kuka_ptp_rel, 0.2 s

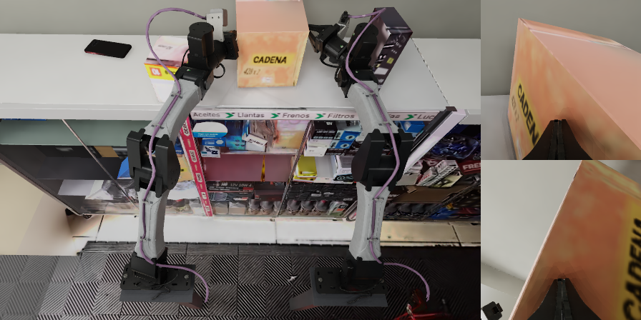R joints 1 133 130 10 -38 68, 651 -159 186, 76 64 10, 34 -28 -90, 0. L joints -16 127 126 -2 10 -16, 633 71 175, 90 -44 -5, -41 -87 27, 0. Camera -116 37 643, 54 1 -84, 2 -100 0

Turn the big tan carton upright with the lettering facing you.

R: PTP_REL {A1 -0.09, A2 1.73, A3 1.51, A4 3.20, A5 0.00, A6 4.84}
R: GRIP(0.3)
L: PTP_REL {A1 -0.07, A2 0.93, A3 1.87, A4 -0.15, A5 -0.80, A6 -2.23}
